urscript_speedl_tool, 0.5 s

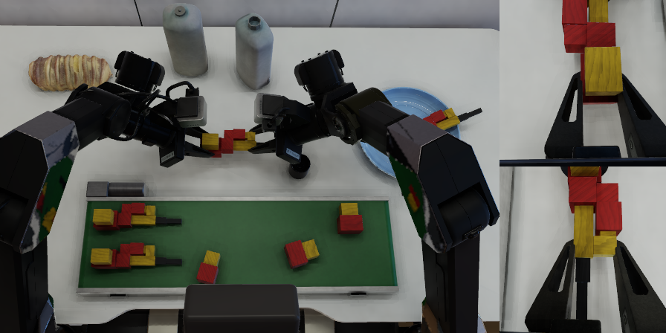R 27 802 351, -76 65 1, 2 0 100, 31. L -60 808 343, 76 65 -1, 1 -3 -100, 28. Camera 865, 2 94 35, 100 -2 0

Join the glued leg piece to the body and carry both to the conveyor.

speedl(in_tool([0.008, -0.108, -0.006, 0.00, 0.00, 0.00]), a=5) # right
rq_move(255) # right
speedl(in_tool([0.005, 0.108, -0.009, 0.01, 0.00, 0.00]), a=5) # left
rq_move(255) # left
